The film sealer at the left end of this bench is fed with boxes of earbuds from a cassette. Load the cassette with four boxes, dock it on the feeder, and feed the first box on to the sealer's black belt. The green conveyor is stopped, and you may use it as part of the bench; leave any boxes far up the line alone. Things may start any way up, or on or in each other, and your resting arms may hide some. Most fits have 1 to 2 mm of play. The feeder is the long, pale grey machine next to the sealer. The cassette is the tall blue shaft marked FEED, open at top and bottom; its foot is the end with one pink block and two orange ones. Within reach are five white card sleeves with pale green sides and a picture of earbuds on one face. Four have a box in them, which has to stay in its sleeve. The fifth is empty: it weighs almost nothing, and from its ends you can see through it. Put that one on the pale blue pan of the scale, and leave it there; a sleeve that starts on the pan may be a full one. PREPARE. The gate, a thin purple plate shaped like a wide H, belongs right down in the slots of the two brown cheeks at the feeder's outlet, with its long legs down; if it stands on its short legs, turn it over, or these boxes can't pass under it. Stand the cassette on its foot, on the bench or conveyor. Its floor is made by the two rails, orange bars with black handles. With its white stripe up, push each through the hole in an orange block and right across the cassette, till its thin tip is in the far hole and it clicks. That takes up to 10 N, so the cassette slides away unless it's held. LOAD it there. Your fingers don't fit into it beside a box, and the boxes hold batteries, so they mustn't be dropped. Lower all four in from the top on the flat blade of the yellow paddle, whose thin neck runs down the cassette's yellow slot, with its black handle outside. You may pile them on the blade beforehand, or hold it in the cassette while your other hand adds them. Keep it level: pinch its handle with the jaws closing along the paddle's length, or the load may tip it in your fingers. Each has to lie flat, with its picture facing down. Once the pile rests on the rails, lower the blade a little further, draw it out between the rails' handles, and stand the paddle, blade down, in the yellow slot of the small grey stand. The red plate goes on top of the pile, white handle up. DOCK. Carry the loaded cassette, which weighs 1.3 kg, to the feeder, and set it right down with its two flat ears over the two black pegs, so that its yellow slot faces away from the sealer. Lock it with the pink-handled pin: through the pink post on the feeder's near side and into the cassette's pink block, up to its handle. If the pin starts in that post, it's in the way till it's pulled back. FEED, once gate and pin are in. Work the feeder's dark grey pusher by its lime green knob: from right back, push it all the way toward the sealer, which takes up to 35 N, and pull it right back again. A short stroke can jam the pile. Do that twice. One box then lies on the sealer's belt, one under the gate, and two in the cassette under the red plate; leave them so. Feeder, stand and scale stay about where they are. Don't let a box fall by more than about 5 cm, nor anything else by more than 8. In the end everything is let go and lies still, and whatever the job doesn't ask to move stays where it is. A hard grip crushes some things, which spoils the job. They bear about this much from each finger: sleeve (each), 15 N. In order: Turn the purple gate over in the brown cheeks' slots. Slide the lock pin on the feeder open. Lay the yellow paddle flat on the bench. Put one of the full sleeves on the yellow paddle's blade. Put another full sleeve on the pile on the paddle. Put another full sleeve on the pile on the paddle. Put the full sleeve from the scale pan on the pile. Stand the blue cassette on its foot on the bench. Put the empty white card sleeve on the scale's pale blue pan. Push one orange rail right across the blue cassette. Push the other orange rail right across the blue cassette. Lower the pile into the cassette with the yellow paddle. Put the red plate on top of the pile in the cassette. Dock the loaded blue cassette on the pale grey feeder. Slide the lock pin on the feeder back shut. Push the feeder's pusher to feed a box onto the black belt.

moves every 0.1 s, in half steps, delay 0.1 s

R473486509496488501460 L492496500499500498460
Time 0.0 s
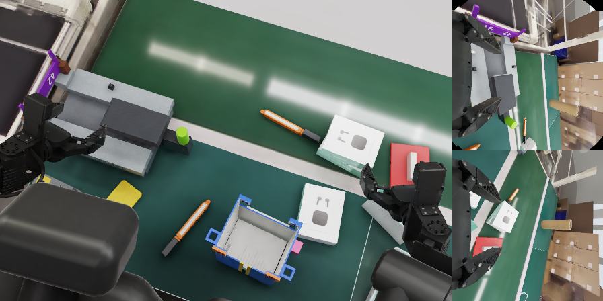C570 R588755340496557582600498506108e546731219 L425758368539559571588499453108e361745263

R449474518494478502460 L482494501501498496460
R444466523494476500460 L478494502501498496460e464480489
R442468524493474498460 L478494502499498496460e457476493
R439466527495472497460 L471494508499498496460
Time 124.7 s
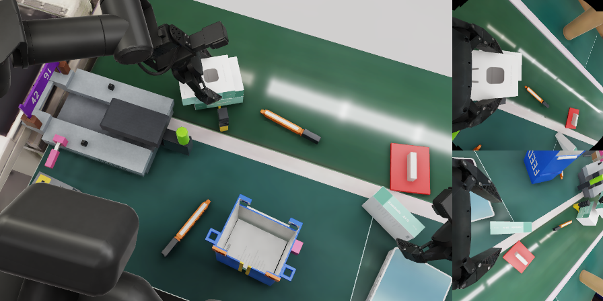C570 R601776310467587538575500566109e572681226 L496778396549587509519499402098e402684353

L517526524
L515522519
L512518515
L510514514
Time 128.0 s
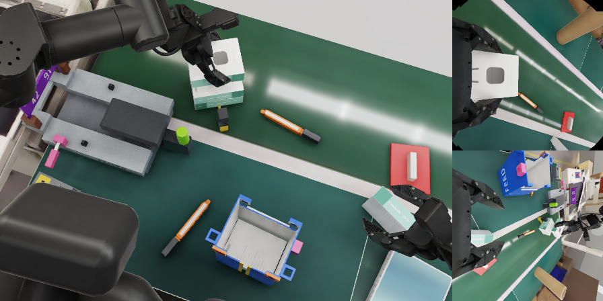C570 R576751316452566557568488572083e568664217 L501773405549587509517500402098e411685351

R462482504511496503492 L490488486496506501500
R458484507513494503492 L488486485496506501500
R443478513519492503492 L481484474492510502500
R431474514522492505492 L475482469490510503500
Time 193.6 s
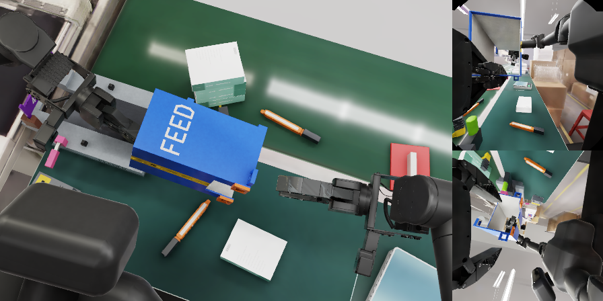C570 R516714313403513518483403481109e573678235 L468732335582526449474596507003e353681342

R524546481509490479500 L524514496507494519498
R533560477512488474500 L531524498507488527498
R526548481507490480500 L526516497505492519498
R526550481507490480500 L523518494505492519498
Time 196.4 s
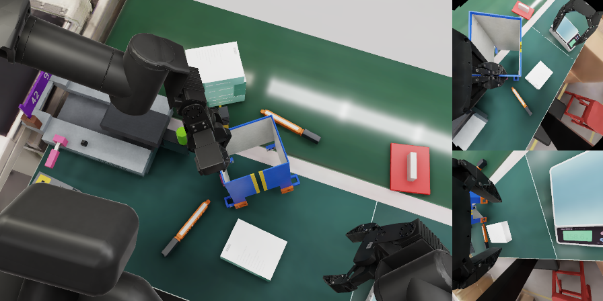C570 R555776287456590504447478418109e568676214 L498756334521595475405513471003e405663351

R530546480511490480500 L519508509499490521498
R528546474507490481500 L522508505499492521498e555524489
R516528481503494489500 L514504505499494513498e526528497
R512524484504496491500 L507504502
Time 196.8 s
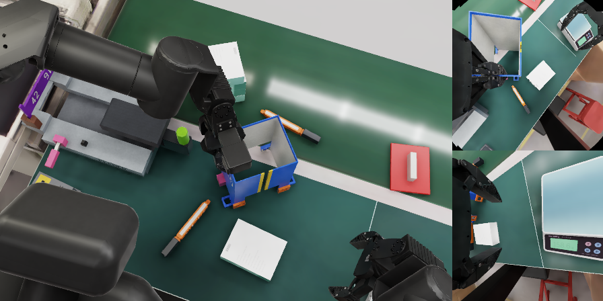C570 R560783284466594507451489413109e567675211 L501758335510596475406500465003e415664349

R517526487505494488500
R514526484504494491500
R511522489504496493500
R511518489502498493500 Le491520506
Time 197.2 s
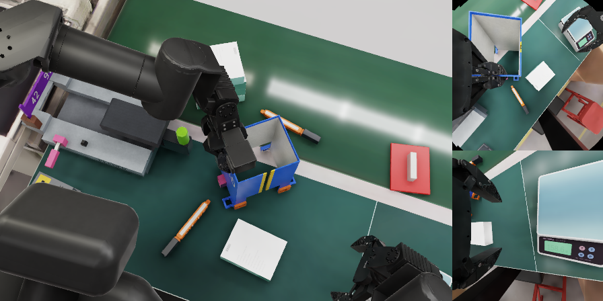C570 R562787282471595510454495411109e567675210 L502758335509596475407499464003e415667349

R511516489502498491500 Le491524506
R512516491502496493500e501490504
R510518489502496493500e502490506
R512516491502498493500
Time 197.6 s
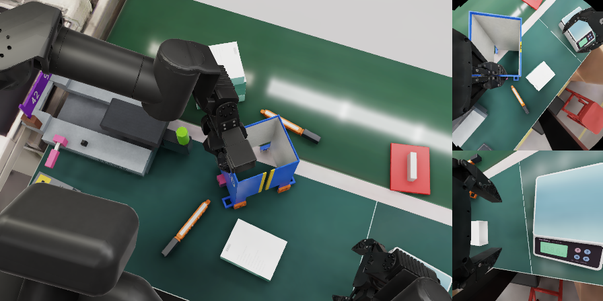C570 R563789281474596511456498410109e566674210 L502758335509596475407499464003e415669350

R506512492
R505506497 Le495516503
R505504497 Le495514503
R505504497
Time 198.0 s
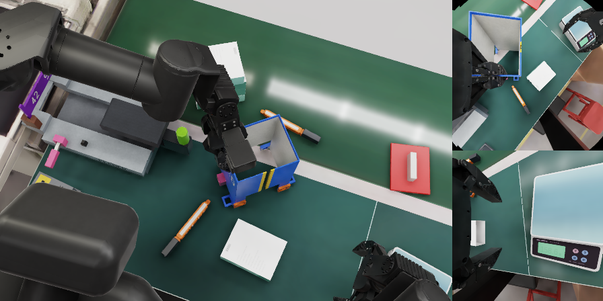C570 R564790281476596512456500410109e567673210 L502758335509596475406499465003e414670350

R505504497
R505506497
R503504497
hold
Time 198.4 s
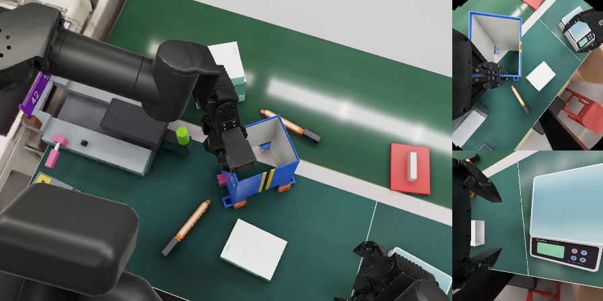C570 R565791280477597512456500410109e567673210 L502758335509596475407499465003e414671350

hold
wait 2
L498504499
L498510499
L498514499498502501498
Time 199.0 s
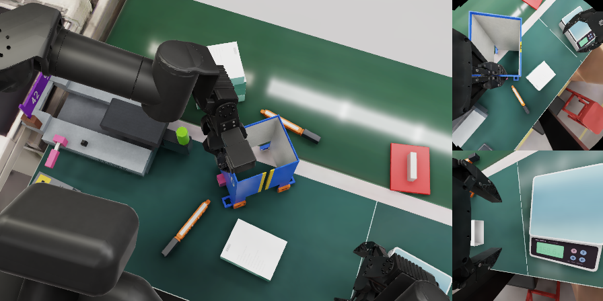C570 R565791280477597512456501410109e567673210 L502758335509596475407499464003e414671350

L495516497
L495512497e493522504
L497512495e493524504
L498514492
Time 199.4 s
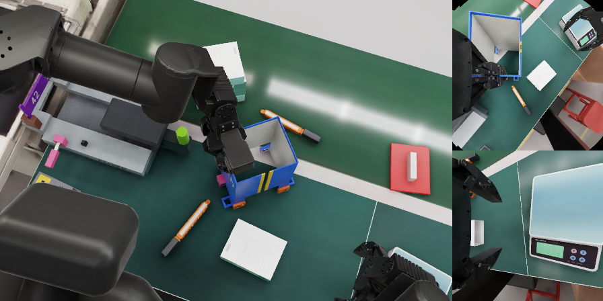C570 R565791280477597512456501410109e567673210 L501760335509596475406500465003e414673350

L499510498
L500500500500500500498
L500500500
hold
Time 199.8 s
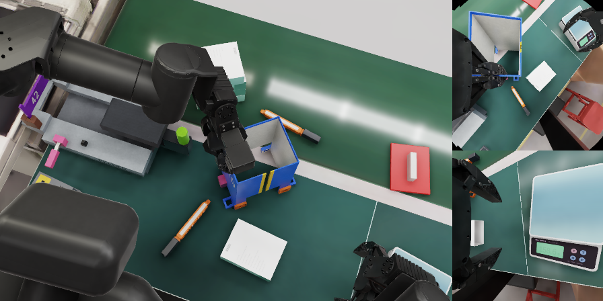C570 R565791280477597512456501410109e567673210 L502760335510596474406500465003e413675350

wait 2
R472500512497500497500 L500502500500500500527
R444500523495498491500 L500502500500500500527
R445496525499496496500 L498502501500500500522
R446494523499496496500 L498500499500500500508
R443496526497500490500
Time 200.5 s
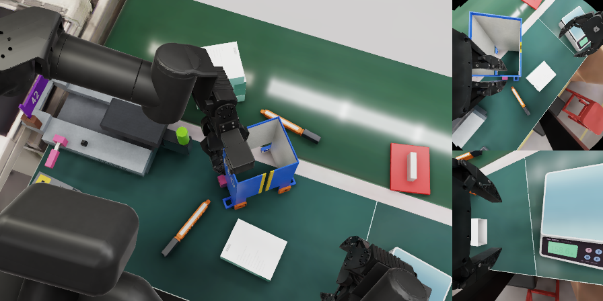C570 R558791283482598509456500410109e568674213 L502760335510596475406500465028e413675350

R447494525 Le496516501
R452494521499498496500 L496472507e490504503
R449496520498500492500 L494444510
R444496523 L498444515
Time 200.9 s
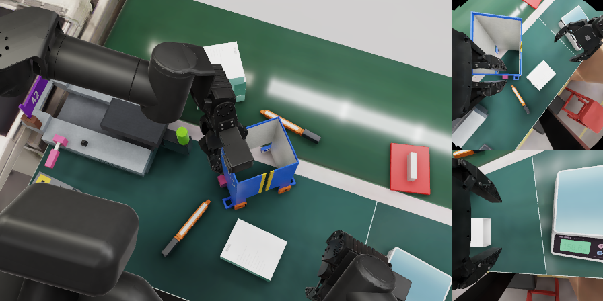C570 R551791285487599507455501411109e569677216 L501759335509596474406500465028e412676351

R446496521497498497500 L497442519
R446498521496500493500 L493436519
R444496523498496494500 L499442519
R449496520498496494500 L484472517
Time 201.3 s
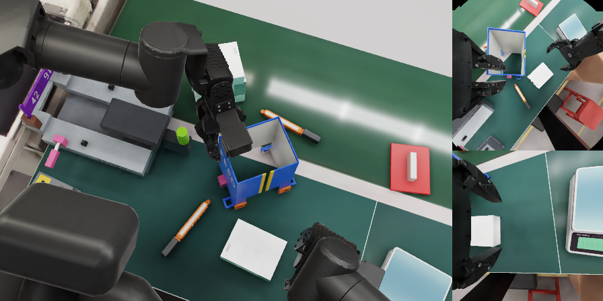C570 R539791289492600505456501410109e572683228 L500746339509596474406500465028e409670351

R451496519498498494500 L466494513
R449496520499498496500 L462500512
R467496515e497532536 L477502506
R472496512499498498500e496532530 L481500505
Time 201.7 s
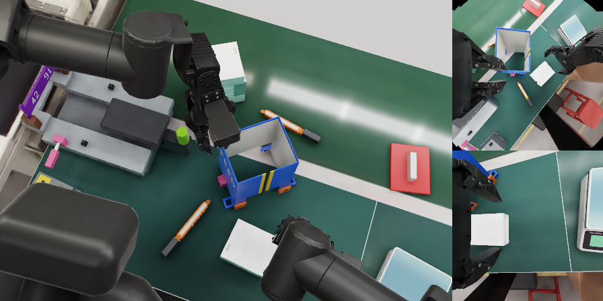C570 R531791292497600503456501410109e572689239 L495744341510596474407500464028e404668352

R472500503498498499500 L481498505
R470500506498498499500 L484498509
R479500506 L487498506
R479500506498500499500 L486498504
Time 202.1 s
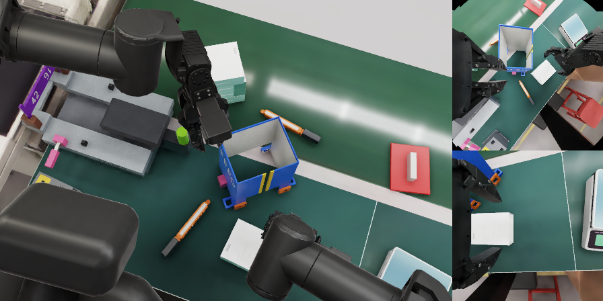C570 R527791293499600502456501410109e571694244 L491744342510596474407500464028e400668352

R481500505 L486498504
R481500507 L486498504
R485500504499500498500 L489498505
R488498503e496502524 L493500504
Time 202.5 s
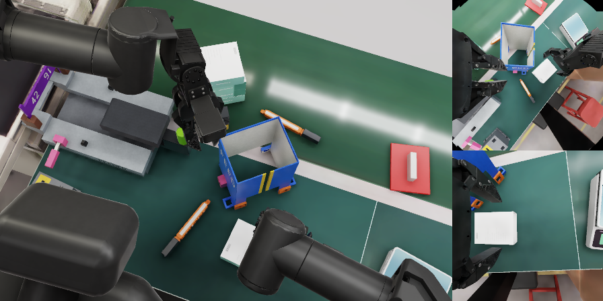C570 R524791294500600501456501410109e570697249 L489743343510596474407500464028e398668353

R490498503e500494516 L496500501
R500496506
hold
hold
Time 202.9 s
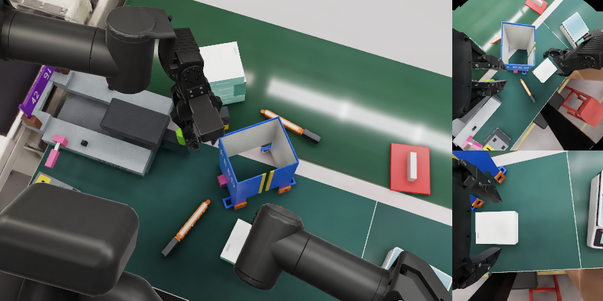C570 R523791294501600501456501410109e570697251 L489743343510596474407500464028e398668353

hold
hold
hold
hold
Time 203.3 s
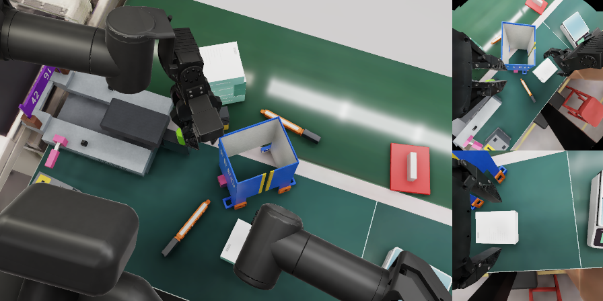C570 R523791294500600500456500410109e570697251 L488743344510596475406500465028e398668353

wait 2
R498514501500498500500
R496526499
R499540496
R499544496
R500540494
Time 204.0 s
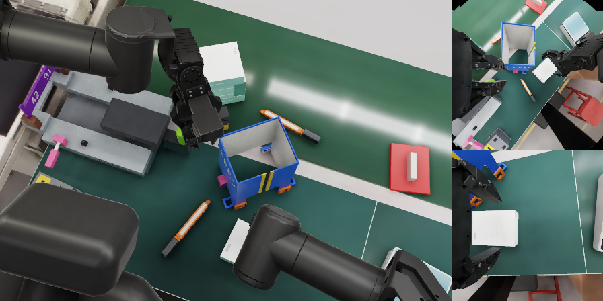C570 R522795295500600501457501410109e569699252 L488743343510596475406500465028e398668353

R501524496e499496511
R501520496e501492510
R505518503
R502520499
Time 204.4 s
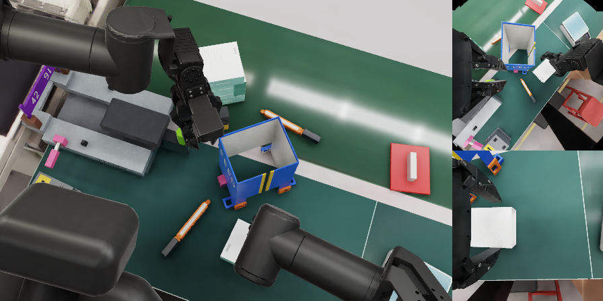C570 R522801294500600501457501410109e569699254 L488743343510596475406500465028e398668353

R502518499
R499518498
R501518498
R501518498
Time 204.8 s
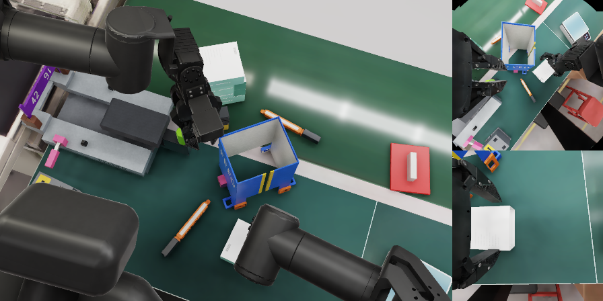C570 R522804295500600501457501410109e568700254 L488743343510596475406500465028e398668353

R501512498
R499506498e500494506
Re502492506
hold
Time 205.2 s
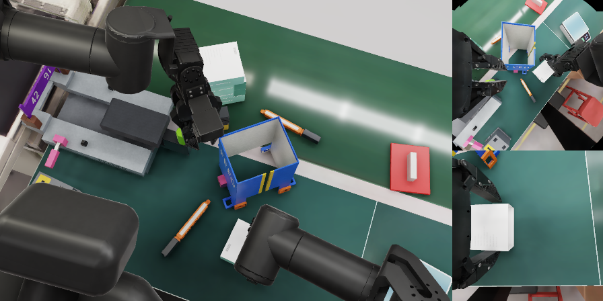C570 R522806294500600500457500410109e568701255 L488743343510596475406500465028e398668353

hold
hold
hold
R502500499500498500495
R502500499500498500495
